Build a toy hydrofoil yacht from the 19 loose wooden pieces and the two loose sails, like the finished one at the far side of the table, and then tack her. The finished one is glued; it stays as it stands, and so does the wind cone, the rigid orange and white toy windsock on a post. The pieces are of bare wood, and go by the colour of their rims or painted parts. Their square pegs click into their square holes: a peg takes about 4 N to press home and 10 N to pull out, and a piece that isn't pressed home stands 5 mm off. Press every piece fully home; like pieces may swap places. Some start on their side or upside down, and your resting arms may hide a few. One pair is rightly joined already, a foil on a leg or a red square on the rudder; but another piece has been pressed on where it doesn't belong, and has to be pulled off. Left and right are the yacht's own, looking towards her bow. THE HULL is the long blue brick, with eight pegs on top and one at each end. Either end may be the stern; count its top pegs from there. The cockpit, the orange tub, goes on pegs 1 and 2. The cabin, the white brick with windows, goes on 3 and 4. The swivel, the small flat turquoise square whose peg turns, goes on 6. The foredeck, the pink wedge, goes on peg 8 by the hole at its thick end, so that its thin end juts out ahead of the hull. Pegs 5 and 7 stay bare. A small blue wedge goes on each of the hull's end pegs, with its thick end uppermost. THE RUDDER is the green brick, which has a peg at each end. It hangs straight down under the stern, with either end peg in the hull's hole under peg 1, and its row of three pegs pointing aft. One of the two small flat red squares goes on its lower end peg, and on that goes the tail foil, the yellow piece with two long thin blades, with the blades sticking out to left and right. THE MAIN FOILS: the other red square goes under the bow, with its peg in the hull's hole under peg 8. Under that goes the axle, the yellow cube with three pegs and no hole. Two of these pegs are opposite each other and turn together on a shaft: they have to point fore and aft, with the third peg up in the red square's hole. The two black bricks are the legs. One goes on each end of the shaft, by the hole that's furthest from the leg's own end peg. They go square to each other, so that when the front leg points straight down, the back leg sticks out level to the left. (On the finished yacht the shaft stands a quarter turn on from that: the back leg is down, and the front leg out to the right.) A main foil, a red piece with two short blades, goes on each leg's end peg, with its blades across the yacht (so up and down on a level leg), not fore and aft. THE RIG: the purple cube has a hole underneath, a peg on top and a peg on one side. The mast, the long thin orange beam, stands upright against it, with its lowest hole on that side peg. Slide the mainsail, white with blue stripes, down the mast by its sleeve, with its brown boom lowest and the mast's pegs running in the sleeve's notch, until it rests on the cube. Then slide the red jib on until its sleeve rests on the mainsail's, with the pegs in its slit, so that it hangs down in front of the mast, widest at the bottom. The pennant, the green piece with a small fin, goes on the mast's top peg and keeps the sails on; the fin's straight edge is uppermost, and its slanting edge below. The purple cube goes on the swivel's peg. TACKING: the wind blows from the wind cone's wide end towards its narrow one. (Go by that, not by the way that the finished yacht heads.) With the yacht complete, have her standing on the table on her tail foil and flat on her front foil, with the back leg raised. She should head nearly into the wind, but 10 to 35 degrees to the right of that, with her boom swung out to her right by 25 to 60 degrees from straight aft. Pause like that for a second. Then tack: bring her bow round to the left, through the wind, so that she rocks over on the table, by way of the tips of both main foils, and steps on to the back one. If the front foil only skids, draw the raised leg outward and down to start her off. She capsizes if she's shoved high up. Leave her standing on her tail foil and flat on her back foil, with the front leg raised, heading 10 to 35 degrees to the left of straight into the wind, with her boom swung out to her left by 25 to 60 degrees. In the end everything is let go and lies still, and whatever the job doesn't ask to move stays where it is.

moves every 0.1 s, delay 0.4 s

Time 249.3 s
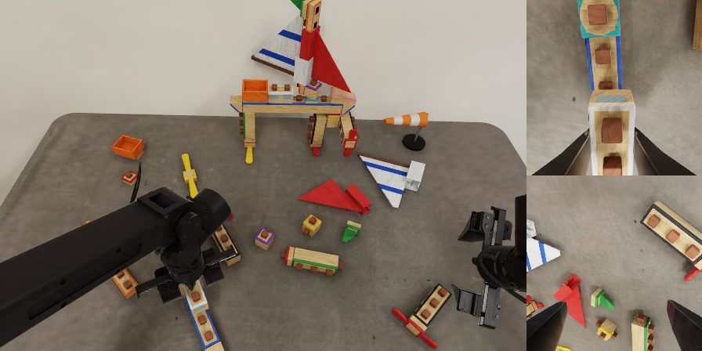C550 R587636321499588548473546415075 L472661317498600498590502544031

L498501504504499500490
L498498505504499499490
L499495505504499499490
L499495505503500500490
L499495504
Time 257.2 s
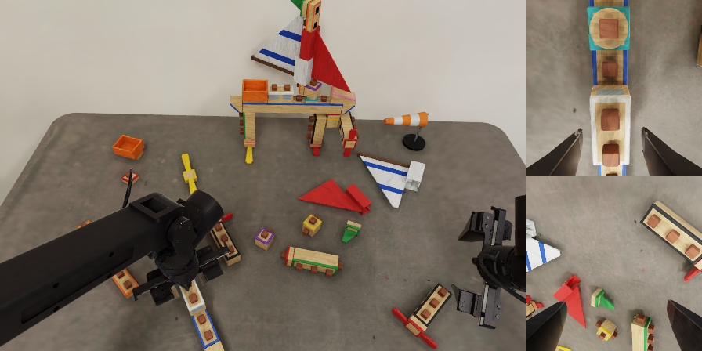C550 R587636321499588548473546415075 L472659320500600502589499547045

L495495524503507495500
L493494530504508494500
L490493537506508494500
L489493536507509495500
L487494536508509495500
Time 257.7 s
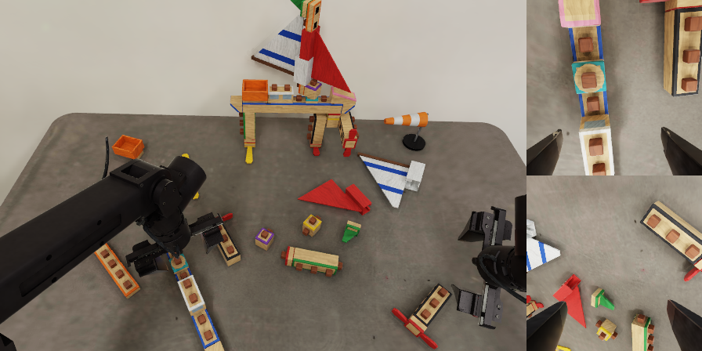C550 R587636321499588548473546415075 L469655332508600505591490540076

L485494536508509495500
L484494536508509495500
L483494535509509496500
L482494535509509497500
L480495534510509498500
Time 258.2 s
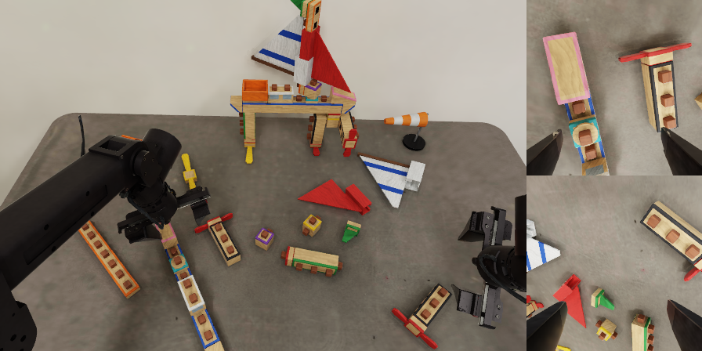C550 R587636321499588548473546415075 L462652349517598514594480529076

L479496533510509498500
L478497533510509498500
L478498534511509499500
L477499533511509500500
L477499532512509500500
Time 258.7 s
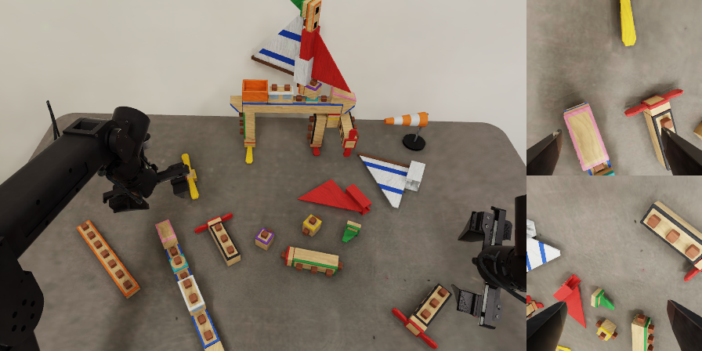C550 R587636321499588548473546415075 L451650366522594525596474514076

L476500532512509500500
L476502532512509501500
L476503532512509502500
L475504531512509502500
L475505531513508503500
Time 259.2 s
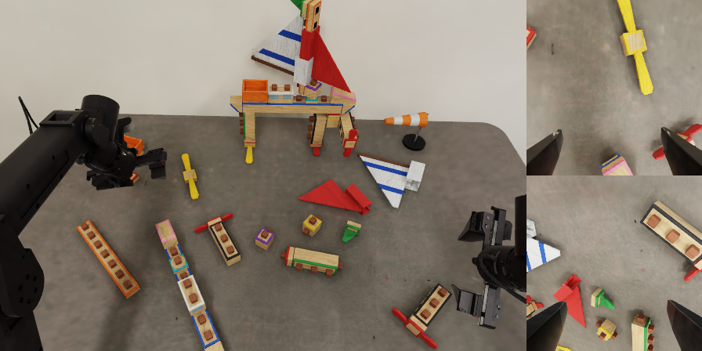C550 R587636321499588548473546415075 L440651379524590536596473501076

L474506531513508503500
L475507530513509504500
L474508529513509505500
L476508526512508505500
L477508526512508505500
